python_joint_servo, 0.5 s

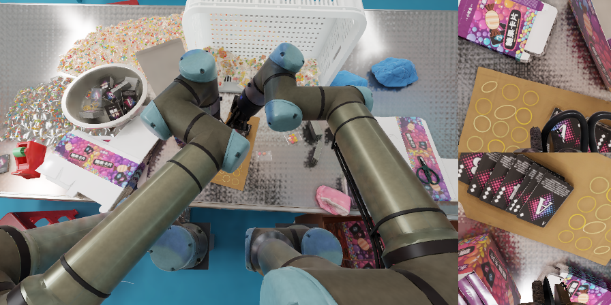R joints 90 -97 118 -108 -64 -98, 396 47 209, -6 43 -90, -99 -15 -1, 11. L joints 54 -109 122 -104 -90 55, 354 113 212, 0 0 -100, 100 1 0, 9. Camera 34 38 852, 37 2 -93, 1 -100 -2
right.servo_j([1.575, -1.698, 2.059, -1.881, -1.124, -1.713])
right.gripper.move(0.011)
left.servo_j([0.947, -1.904, 2.137, -1.809, -1.576, 0.952])
left.gripper.move(0.009)

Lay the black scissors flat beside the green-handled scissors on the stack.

right.servo_j([1.575, -1.698, 2.059, -1.885, -1.125, -1.712])
right.gripper.move(0.000)
left.gripper.move(0.019)
